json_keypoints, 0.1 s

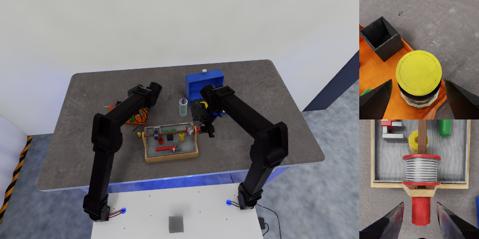R 307 -141 134, -1 31 -95, 100 6 1, 40. L 512 160 79, 50 43 -75, 64 -77 -1, 62. Camera -127 -16 881, 55 -4 -83, -8 -100 -1
{"right": {"points": [308.3, -178.1, 248.2, 277.4, -142.7, 133.8, 336.9, -139.2, 134.3]}, "left": {"points": [451.4, 108.2, 169.1, 538.2, 128.1, 78.8, 485.5, 191.5, 79.7]}}

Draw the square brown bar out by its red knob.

{"right": {"points": [309.3, -177.1, 242.3, 298.1, -140.5, 128.1, 318.1, -139.5, 128.2]}, "left": {"points": [433.0, 93.9, 208.1, 521.6, 113.1, 119.1, 468.1, 177.3, 119.0]}}
